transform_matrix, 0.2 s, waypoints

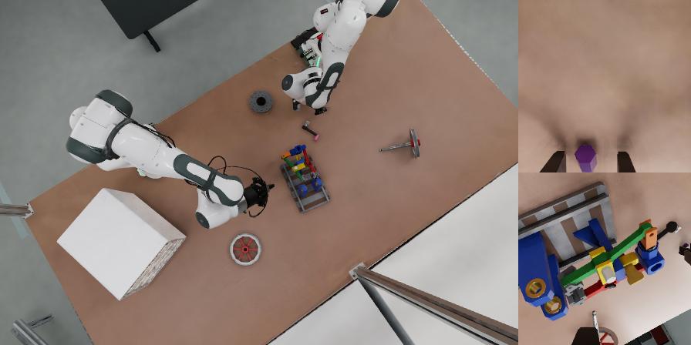R 430 -135 253, 3 79 -61, -86 34 39, 0. L 215 356 19, 32 53 -79, -85 52 0, 37. Camera 547 -258 1466, -16 9 -98, 56 83 -1
right matrix: -0.510 -0.860 0.032 0.430 -0.516 0.335 0.788 -0.135 -0.688 0.385 -0.615 0.253; gripper: 0.000
left matrix: -0.412 -0.855 0.315 0.215 -0.674 0.519 0.525 0.356 -0.613 0.004 -0.790 0.019; gripper: 0.037

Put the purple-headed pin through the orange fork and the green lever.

right matrix: -0.509 -0.860 0.031 0.429 -0.517 0.334 0.788 -0.135 -0.689 0.385 -0.615 0.253
left matrix: -0.409 -0.859 0.307 0.217 -0.684 0.511 0.520 0.352 -0.604 0.002 -0.797 0.018
